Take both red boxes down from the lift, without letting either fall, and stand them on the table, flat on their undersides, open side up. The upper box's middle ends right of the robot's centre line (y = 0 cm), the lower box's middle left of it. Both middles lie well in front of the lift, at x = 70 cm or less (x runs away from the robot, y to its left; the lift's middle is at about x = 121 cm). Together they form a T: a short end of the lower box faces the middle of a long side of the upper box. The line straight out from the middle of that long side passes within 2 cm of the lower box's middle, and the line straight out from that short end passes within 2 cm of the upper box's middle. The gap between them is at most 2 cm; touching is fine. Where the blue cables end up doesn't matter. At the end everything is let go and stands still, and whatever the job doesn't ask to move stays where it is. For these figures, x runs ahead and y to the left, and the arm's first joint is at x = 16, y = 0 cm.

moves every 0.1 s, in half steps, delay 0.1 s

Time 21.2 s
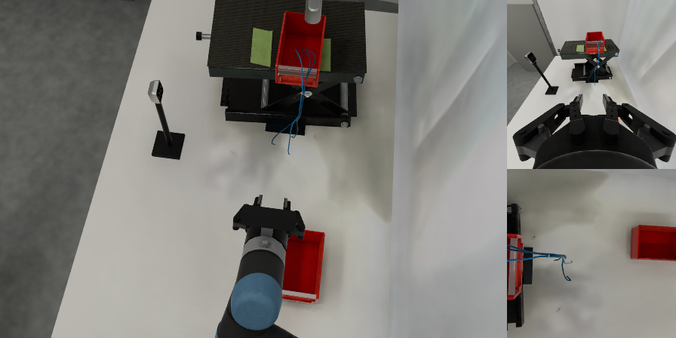C564 R513743355511558581599500486043

R535460637500500498500
R535462653
R530466668500502498500
R523474675
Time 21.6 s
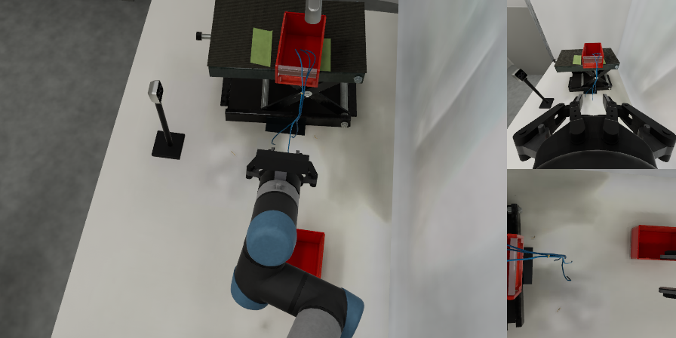C564 R519735379512557581599499486043

R514482680500502498500
R505490676
R496500669
R489508656502500500500
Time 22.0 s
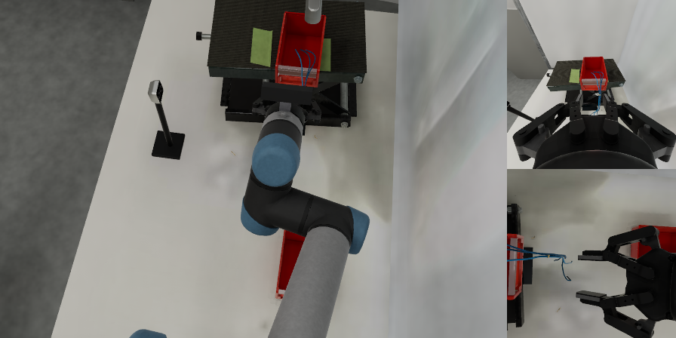C564 R521731411514557581599498485043

R483514639
R481518619
R480520597500502500500
R484520572
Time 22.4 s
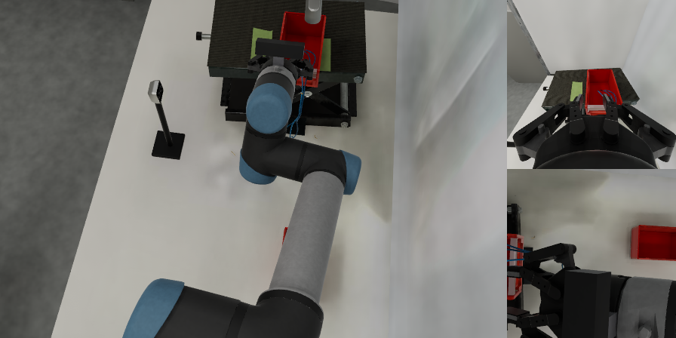C564 R519732435514556582599498485043

R489516543
R494512519
R498510504
R500508500
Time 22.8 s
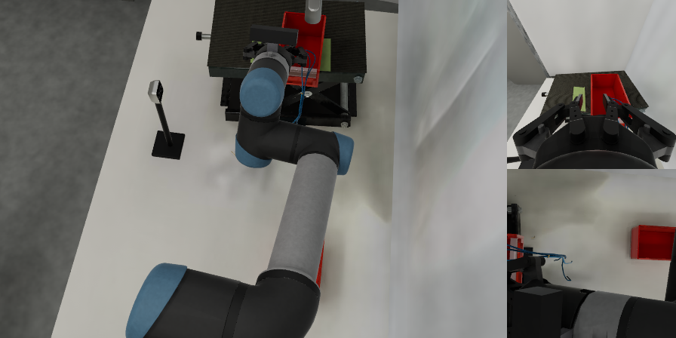C564 R517733443515555582599498484043

R500508500
R500508500
R500506500
R500504500
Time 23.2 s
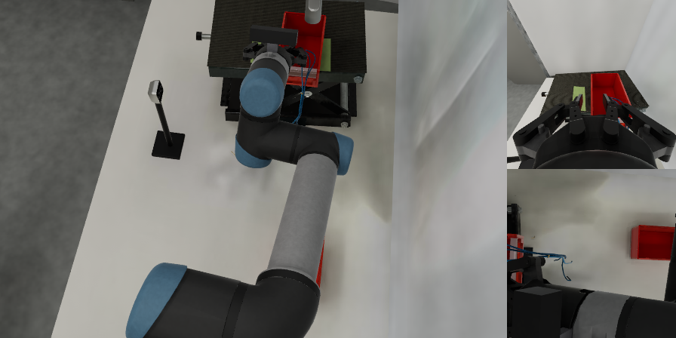C564 R517733443515555582599498484043

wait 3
R501512508
R504520516
R505526524
R505524524
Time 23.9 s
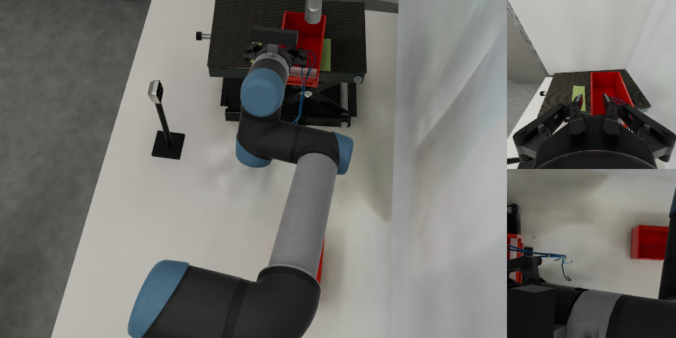C564 R517736444514556582599498484043

R503522524
R502522522500498500500
R502520522
R504522522
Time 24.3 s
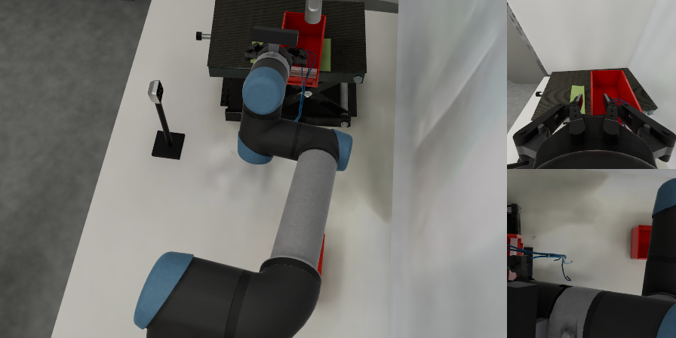C564 R517741448514556582599498485043

R507520523
R506520521
R504516520
R504516518
